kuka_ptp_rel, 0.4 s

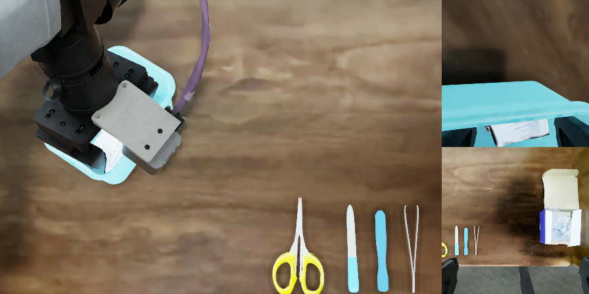R joints 15 75 92 -80 8 13, 275 -260 309, 46 -2 -89, -1 -100 2, 90. L joints -18 134 106 -76 8 104, 365 170 34, -27 -6 -96, -84 51 20, 59. Camera 148 -2 700, 30 8 -95, 2 -100 -8

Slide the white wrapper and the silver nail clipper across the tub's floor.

L: PTP_REL {A1 0.09, A2 -0.05, A3 0.19, A4 -0.12, A5 -0.02, A6 -0.02}
L: GRIP(58.7)
